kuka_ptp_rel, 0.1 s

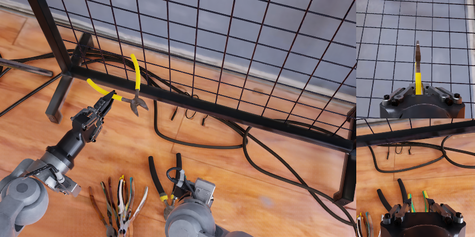R joints -37 73 -39 91 86 -4 72, 427 10 148, 53 0 -85, -21 -97 -13, 28. L joints 66 -47 -8 -87 52 -11 -22, 555 218 354, 89 -46 1, -2 -6 -100, 12. Camera 122 15 1254, 40 5 -92, 12 -99 0

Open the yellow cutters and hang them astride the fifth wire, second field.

R: PTP_REL {A1 -0.06, A2 0.79, A3 -0.03, A4 -1.36, A5 0.07, A6 0.24, A7 0.27}
R: GRIP(28.2)
L: PTP_REL {A1 0.10, A2 0.48, A3 -0.81, A4 -0.51, A5 -2.42, A6 -0.73, A7 1.22}
L: GRIP(0.0)
